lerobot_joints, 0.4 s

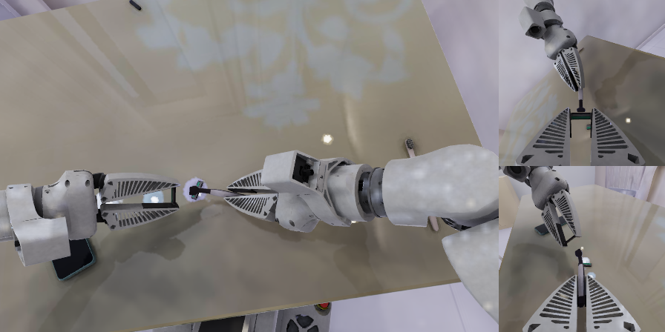R joints -31 -51 -49 -99 29 -27 63, 481 -4 70, -2 78 -62, 100 -2 -6, 12. L joints 84 52 -3 -117 0 -12 -56, 455 101 93, 37 -77 -53, -79 4 -61, 37. Camera 393 -101 580, 27 15 -95, 19 -98 -10
{"right_j1.pos": -30.5, "right_j2.pos": -50.9, "right_j3.pos": -48.5, "right_j4.pos": -98.6, "right_j5.pos": 28.9, "right_j6.pos": -26.6, "right_j7.pos": 63.0, "right_grip.pos": 10, "left_j1.pos": 84.1, "left_j2.pos": 51.7, "left_j3.pos": -2.8, "left_j4.pos": -116.6, "left_j5.pos": 0.5, "left_j6.pos": -11.7, "left_j7.pos": -55.5, "left_grip.pos": 31}

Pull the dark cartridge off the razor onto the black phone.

{"right_j1.pos": -23.1, "right_j2.pos": -45.2, "right_j3.pos": -52.4, "right_j4.pos": -81.9, "right_j5.pos": 24.3, "right_j6.pos": -15.6, "right_j7.pos": 75.1, "right_grip.pos": 0, "left_j1.pos": 96.6, "left_j2.pos": 51.2, "left_j3.pos": -15.5, "left_j4.pos": -121.2, "left_j5.pos": -6.1, "left_j6.pos": -2.9, "left_j7.pos": -56.8, "left_grip.pos": 0}
